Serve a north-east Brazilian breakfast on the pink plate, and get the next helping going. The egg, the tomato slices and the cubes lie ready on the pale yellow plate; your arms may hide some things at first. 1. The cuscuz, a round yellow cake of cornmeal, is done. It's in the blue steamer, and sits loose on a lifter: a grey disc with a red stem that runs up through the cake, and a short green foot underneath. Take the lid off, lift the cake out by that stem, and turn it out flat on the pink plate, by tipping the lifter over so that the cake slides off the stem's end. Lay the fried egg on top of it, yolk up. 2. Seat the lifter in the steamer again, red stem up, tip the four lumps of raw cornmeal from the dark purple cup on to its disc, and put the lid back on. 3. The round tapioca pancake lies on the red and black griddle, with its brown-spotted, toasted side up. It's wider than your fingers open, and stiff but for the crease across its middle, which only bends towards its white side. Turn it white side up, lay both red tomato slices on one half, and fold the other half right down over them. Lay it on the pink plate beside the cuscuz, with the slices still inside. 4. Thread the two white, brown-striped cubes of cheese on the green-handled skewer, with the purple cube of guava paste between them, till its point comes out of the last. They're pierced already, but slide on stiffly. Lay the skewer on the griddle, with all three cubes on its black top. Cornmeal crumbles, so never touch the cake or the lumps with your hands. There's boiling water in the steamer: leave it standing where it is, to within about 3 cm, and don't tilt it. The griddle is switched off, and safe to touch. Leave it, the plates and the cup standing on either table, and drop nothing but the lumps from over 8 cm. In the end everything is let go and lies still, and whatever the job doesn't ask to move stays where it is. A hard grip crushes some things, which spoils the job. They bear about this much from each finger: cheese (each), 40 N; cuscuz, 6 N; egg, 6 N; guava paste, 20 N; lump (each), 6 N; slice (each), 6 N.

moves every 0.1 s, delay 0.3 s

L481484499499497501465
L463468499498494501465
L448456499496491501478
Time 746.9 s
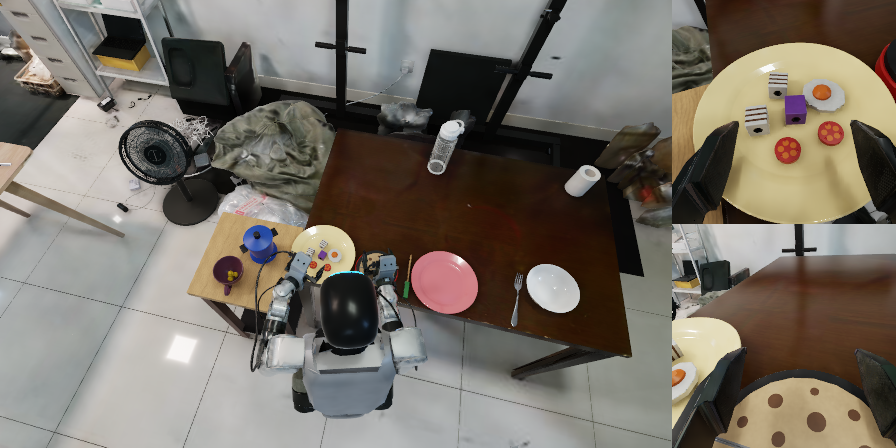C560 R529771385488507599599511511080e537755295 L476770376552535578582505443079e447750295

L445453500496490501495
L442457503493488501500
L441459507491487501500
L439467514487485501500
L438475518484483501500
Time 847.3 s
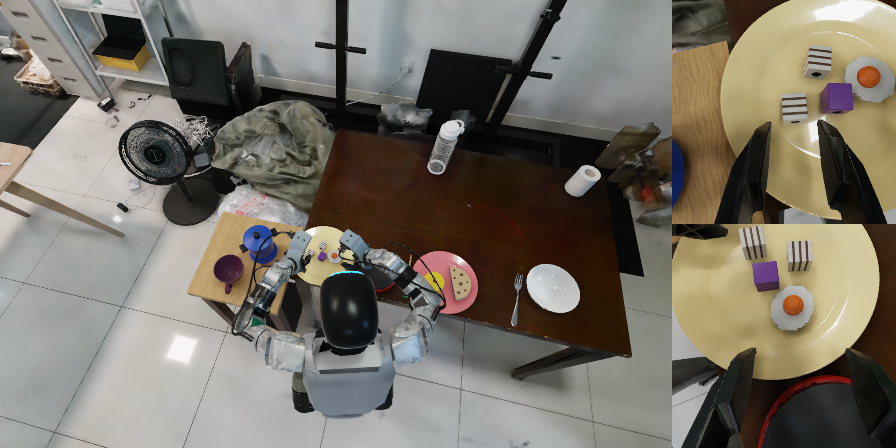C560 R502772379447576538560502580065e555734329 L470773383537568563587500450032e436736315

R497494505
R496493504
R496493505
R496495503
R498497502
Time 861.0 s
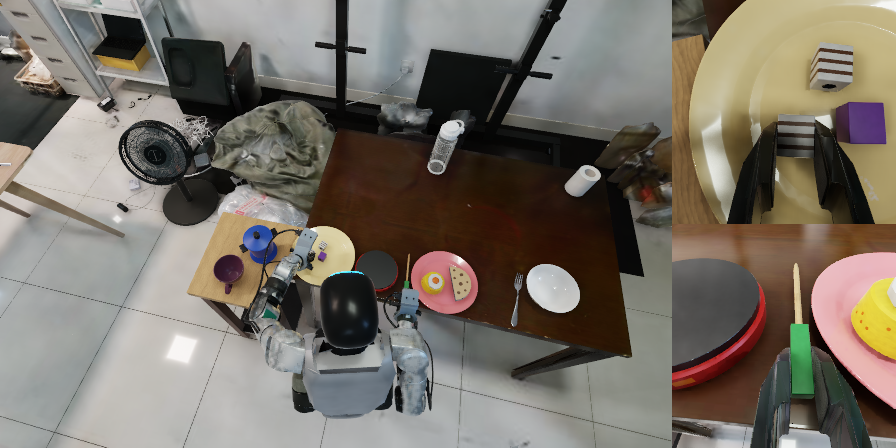C560 R553780354518531593598500481014e542747268 L473784389535572560587499450023e444737322

R494466504508469481490
R495466504510467480490
R496467504510465479490
R498470503509466479490
R499471503509466480490
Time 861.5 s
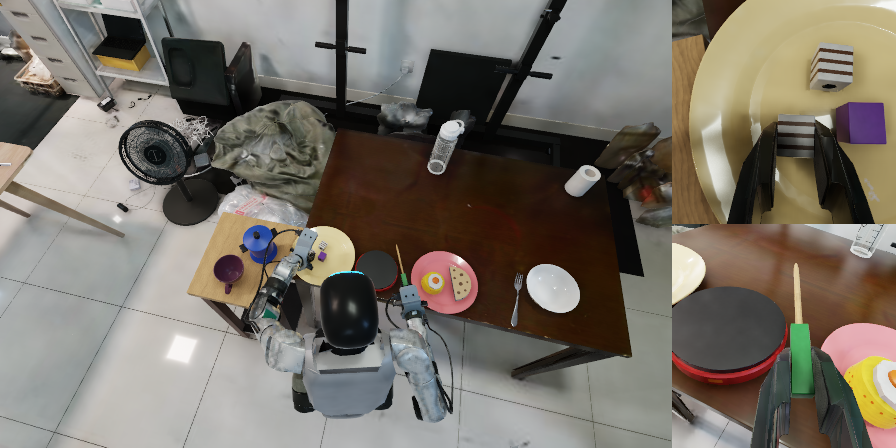C560 R549765355489524596597479516014e554741266 L473784389535572560587499450023e444737322

R499471503509466481490
R499472504510466480490 L502483497500502499490
R500474504510466480490 L504465495501504498490
R500478505510466480490 L516463482502515492490
R500482505509467481490 L526472472502525487490
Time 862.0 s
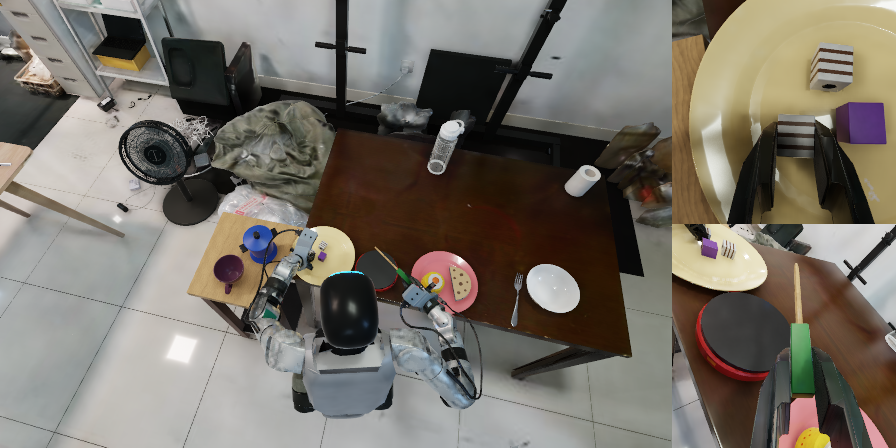C560 R546755355446525580563448558014e569734274 L473784389535573559586499450023e444736322

R499488506508469482490 L533484461502533483490
R498494505507471483490 L537490456503537482490
R498498505506473485490 L538492454504539481490
R499500505505475486490 L536492454505540481490
R500501505505477486490 L534494455504539482490
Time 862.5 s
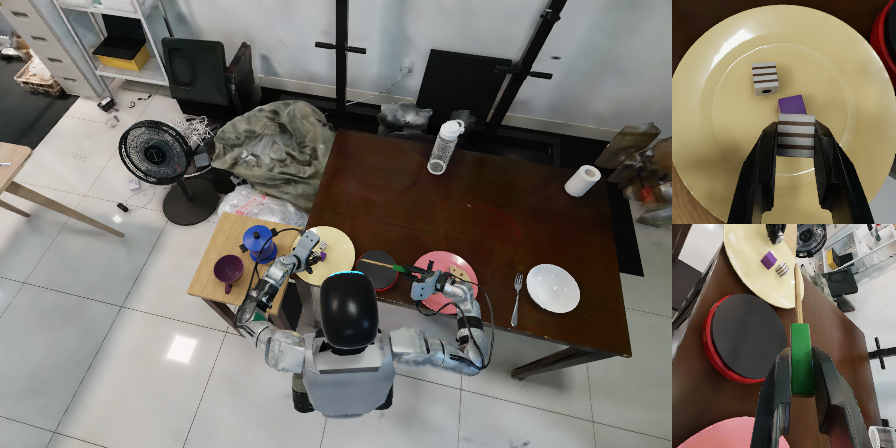C560 R543749358420538547508429570014e576729292 L481773379561564546567489427023e437734319

R500501505505478486490 L534495454503538482490
R501500503504486492490 L537493466502527487490
R502498502502495498490 L539489479502517492490
R502496502e503491502 L526492490500508496490
R501492504503501502490e503491502 L512496495499503498490
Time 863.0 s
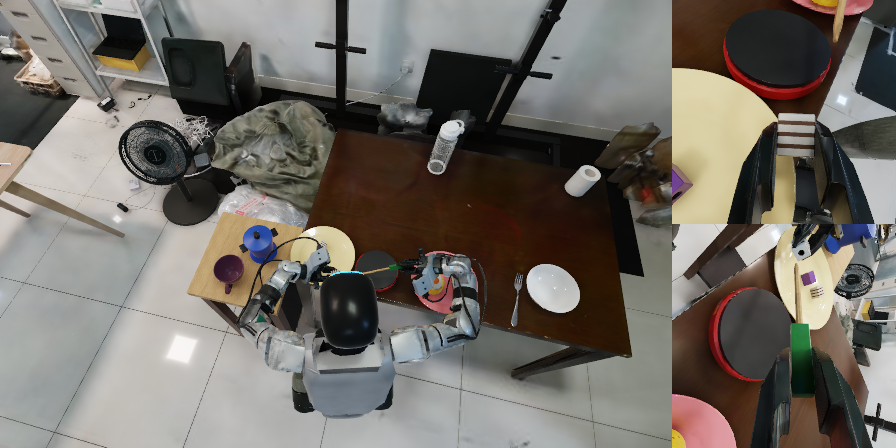C560 R541750360418554518465427559014e574728310 L498769361591541504512483402023e439737318

R501491504504501502490
R500490505504501504490
R501490505504501502490
R501494503
R501498501
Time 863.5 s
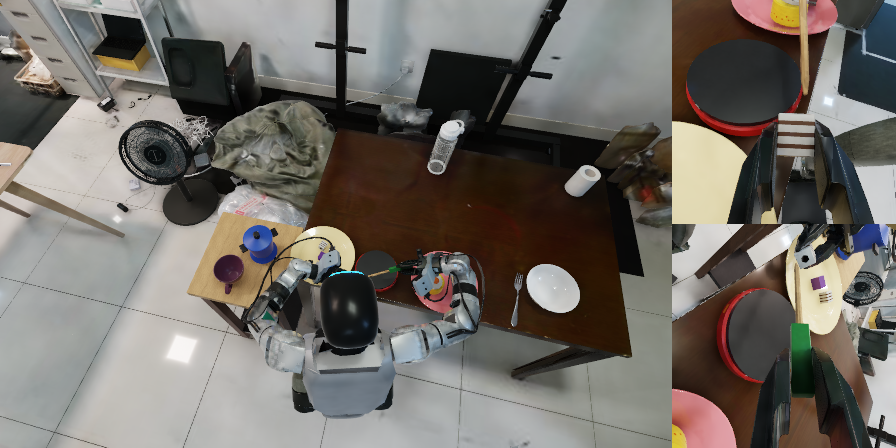C560 R541751359418555515462428558014e574726312 L506767358593536495501485401023e443738320

hold
hold
hold
hold
L502499499
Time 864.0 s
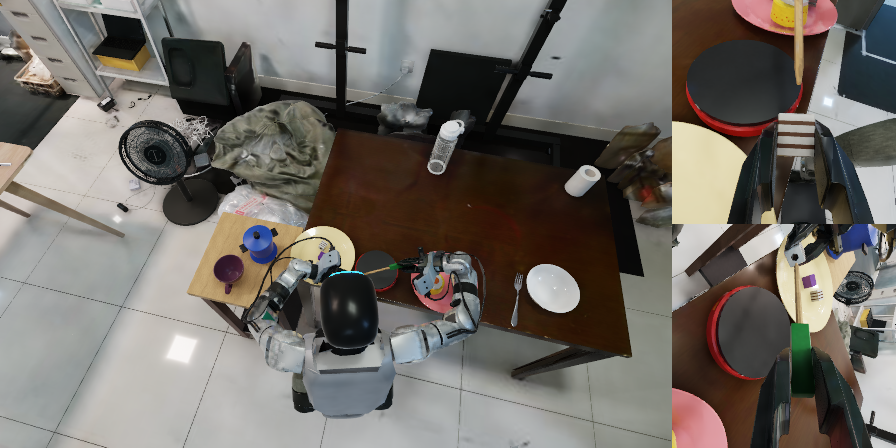C560 R541749360417554517464426556014e574726313 L506767358593536495501484401023e443738320

L506497498501501500490
L509495498
L511495499
L512494500
L512494501
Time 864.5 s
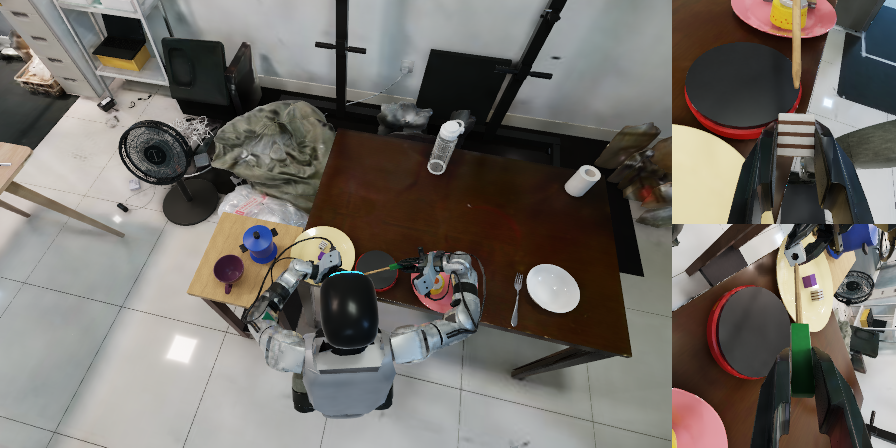C560 R541749360417554517464426557014e574726313 L507766357593536495501484401023e443738320

L512494501
L511494501
L511494500
L511494500
L511494500
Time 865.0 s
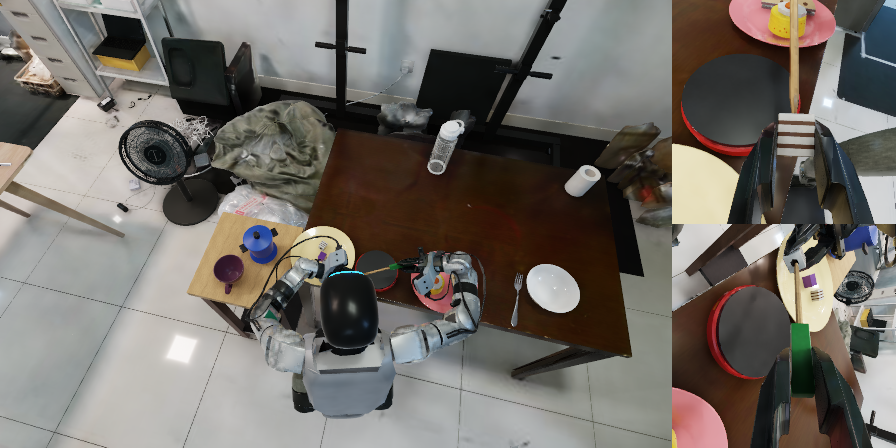C560 R541749360418554517464426557014e574726313 L512764358593536495501484401023e445738322

L511494500
L514493500
L517492500
L519491500
L519490500
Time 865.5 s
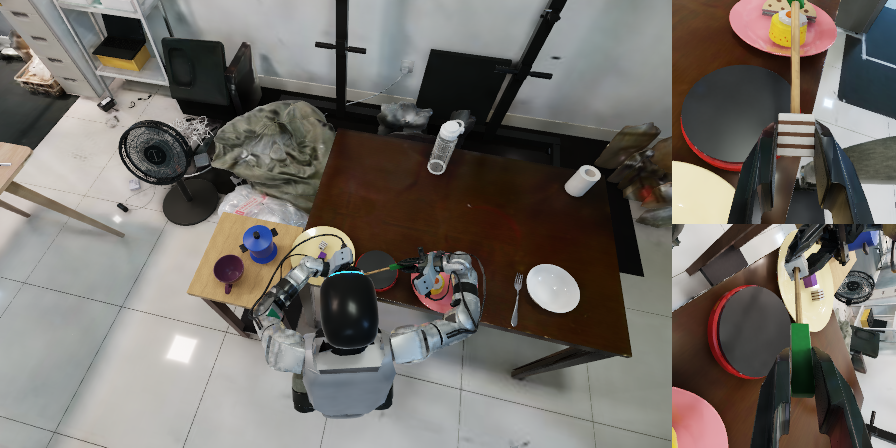C560 R541750360418554517463426557014e574726313 L516763358593536495501484401023e447737323

L520490500
L522489499
R497500499 L525486498
R494500499 L527483497502502497490
R492500499501498503490 L530480497502503496490
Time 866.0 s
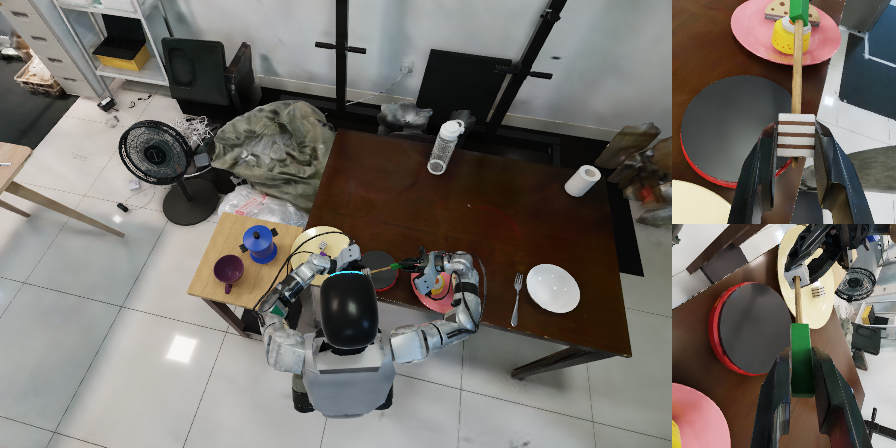C560 R543749361419555519464427558014e574725313 L521761359592539496503483401023e450737325

R490500499501497503490 L533476497503503494490
R488500498501496504490 L534474496504504493490
R486500498501496505490 L534472495505504492490
R485500498502495506490 L531472495505505491490
R483500498502495506490 L528471494506505490490
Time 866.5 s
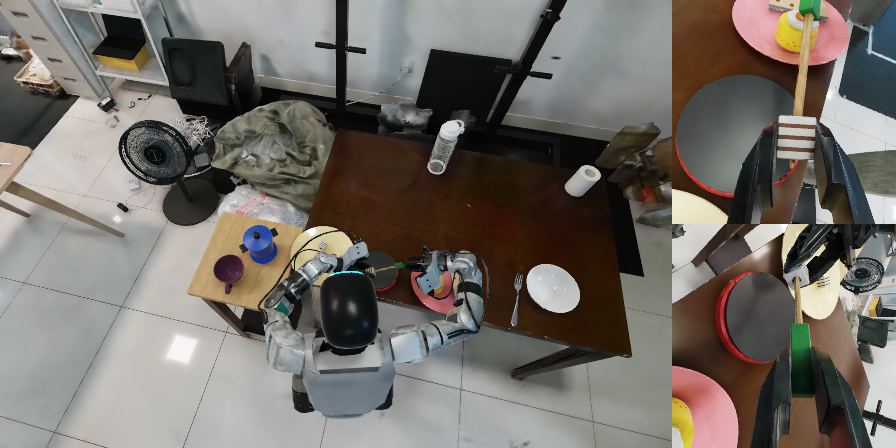C560 R546749361422559520462429560014e575724312 L525762360590544497506479402023e454736328

R482500497502495507490 L527470494506505489516
R482499497502495507490 L526470494507505489516
R483500497502495506490 L524471493506506489513
L504494500
L499500502
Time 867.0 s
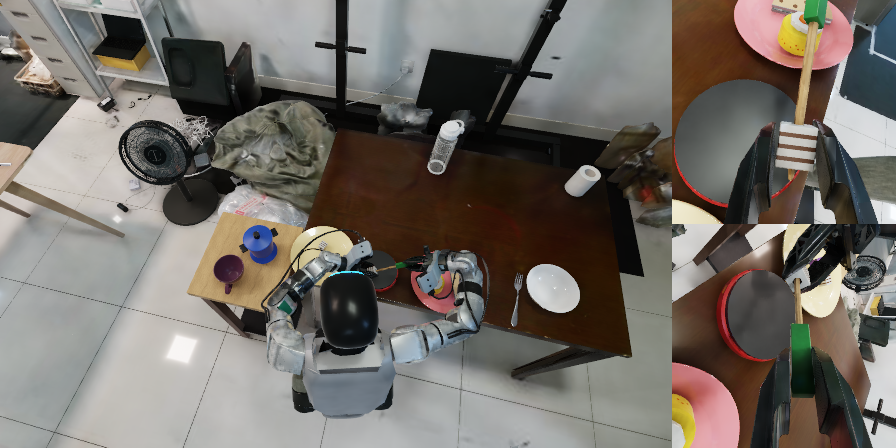C560 R544749361420556519463428558014e575724312 L530759360591541496505481402031e457735329

hold
hold
hold
hold
hold
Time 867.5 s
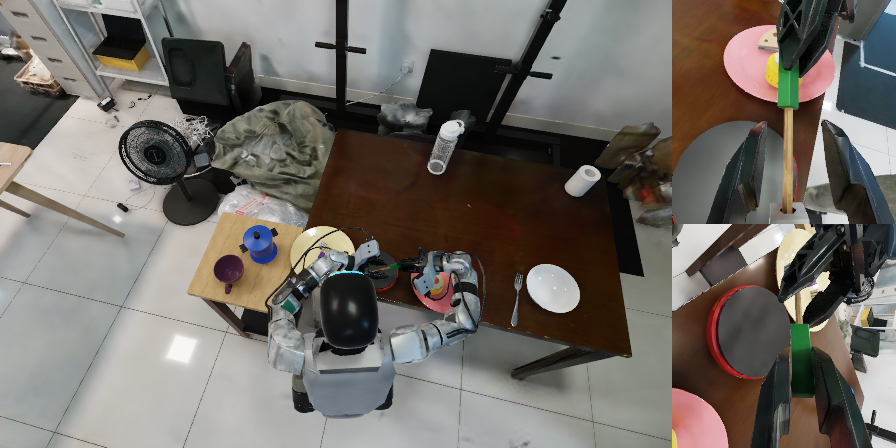C560 R541749360417554518464426557014e574726313 L534754359593536494500484401038e459735330

hold
L491504500
L482508500
L475511500
L474511499
L474511499
L474511499
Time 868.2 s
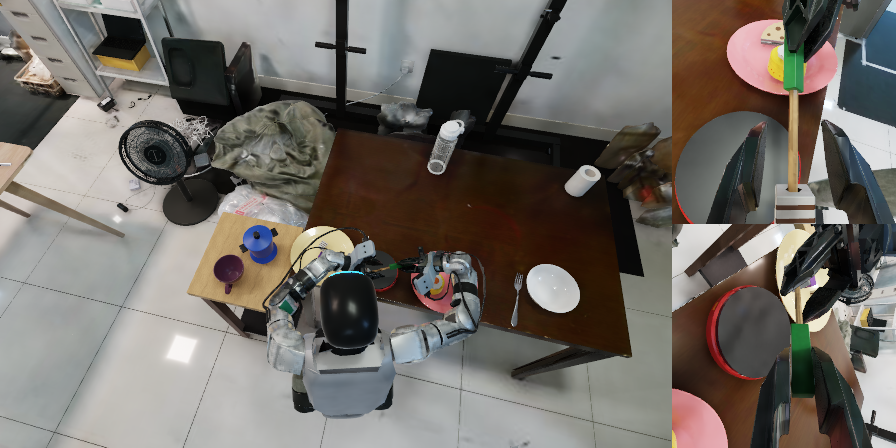C560 R541749360417554518464426557014e574726313 L530756360593536495501484401038e457735329

L484507499
L493503499
L498502499
L498502499
L498502499
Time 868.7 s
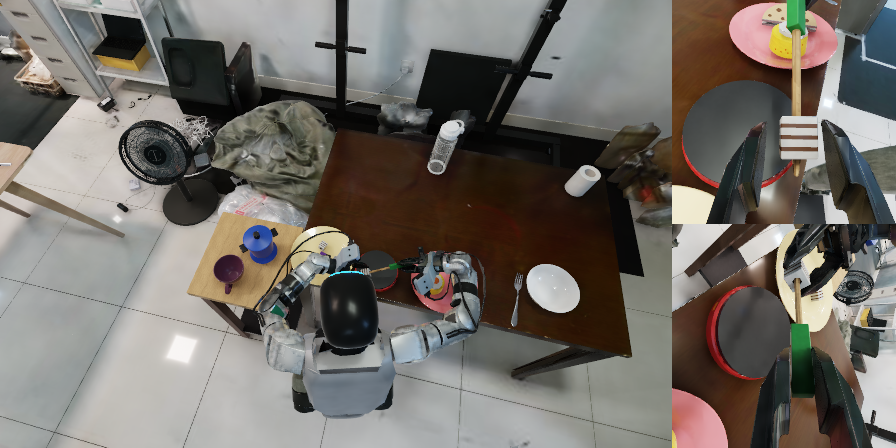C560 R541749360417554518464426557014e574726313 L520760359593536494500485401038e450737325

L498502500
L499502500
hold
hold
hold
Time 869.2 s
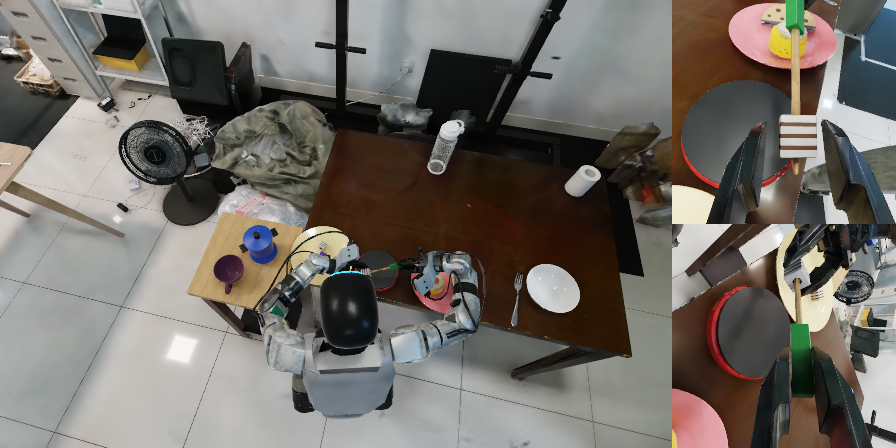C560 R541749360417554518464426557014e574726313 L520760359593536494500485401038e450737325

hold
L500500500500500500462
L500500499500500500462
L500500500500500500476
L500500500500500500479
L500500500500500500479
